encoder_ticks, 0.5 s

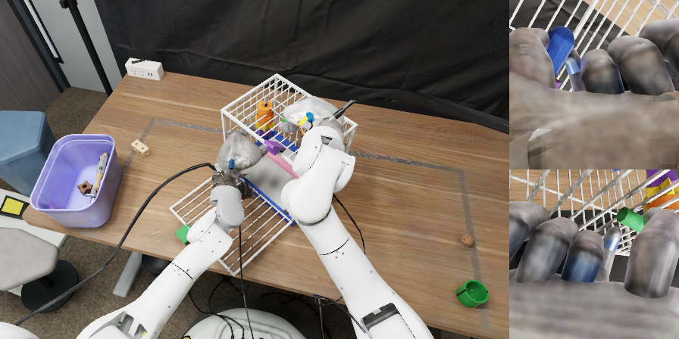R joints -28 -11 -40 -115 -77 -61 55, 630 -6 277, 29 51 -81, -82 56 6, 31, tips -47 -149 218, -50 -201 220, -19 -163 137, 1 -168 131, 22 -172 125. L joints 51 1 23 -90 27 21 25, 670 65 154, 68 -62 -40, 68 74 0, 21, tips -40 146 213, -42 192 217, -11 152 137, 10 155 132, 31 158 127. Camera 35 -43 880, 58 12 -80, 21 -98 0
1727,1924,1589,741,1175,1353,2678,31,-47,-149,218,-50,-201,220,-19,-163,137,1,-168,131,22,-172,125,2624,2064,2313,1026,2358,2289,2335,21,-40,146,213,-42,192,217,-11,152,137,10,155,132,31,158,127

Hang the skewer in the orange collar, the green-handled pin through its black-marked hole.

1715,1943,1601,755,1166,1373,2669,0,-44,-159,215,-46,-192,218,-19,-163,137,1,-168,131,22,-172,125,2624,2064,2313,1026,2358,2289,2335,3,-40,146,213,-42,191,217,-11,152,137,10,155,132,31,158,127
